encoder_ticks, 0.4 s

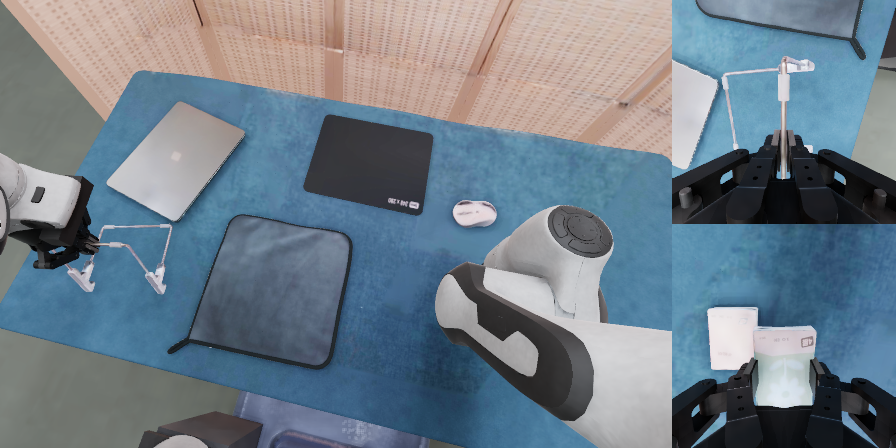R joints 26 5 -21 -149 4 154 127, 434 -217 83, -1 0 -100, -17 99 0, 42. L joints 31 -19 2 -153 1 134 67, 334 464 208, 0 0 -100, -99 -17 0, 5. Camera 228 12 786, 38 9 -92, 23 -97 0
2341,2110,1814,347,2094,3804,3491,42,2395,1834,2074,310,2058,3572,2814,5

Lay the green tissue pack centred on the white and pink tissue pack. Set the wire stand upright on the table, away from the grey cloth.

2277,2139,1789,339,2139,3842,3396,12,2453,1826,2166,248,2104,3628,2917,0
